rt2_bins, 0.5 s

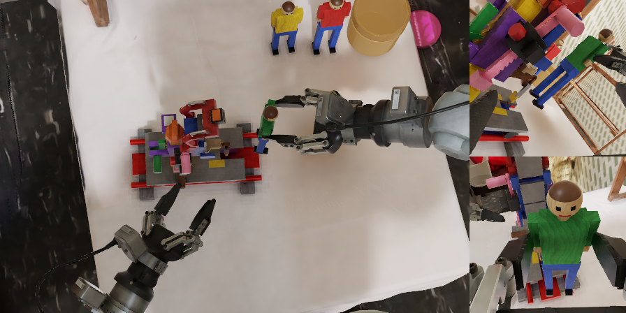R 424 -109 210, 37 81 -45, 91 -41 1, 54. L 358 30 150, 68 -73 4, -52 -44 73, 100. Camera 107 33 1359, 23 -6 -97, -25 -97 0

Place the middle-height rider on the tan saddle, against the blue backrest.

0 127 150 123 123 132 154 225 129 129 128 128 127 128 1
